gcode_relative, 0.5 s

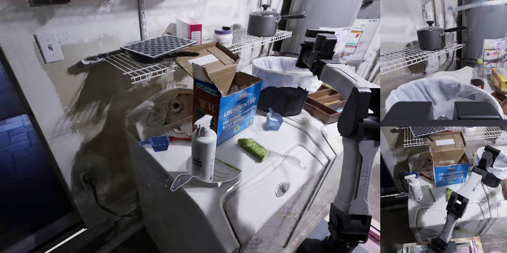R 469 -414 318, 72 -69 -3, -69 -72 -4, 2. Camera 17 535 610, 65 -50 -57, -61 -79 1

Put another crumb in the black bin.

G91 G1 X17.8 Y-18.7 Z-20.4 A1.0 B1.2 C-0.5 S0.0
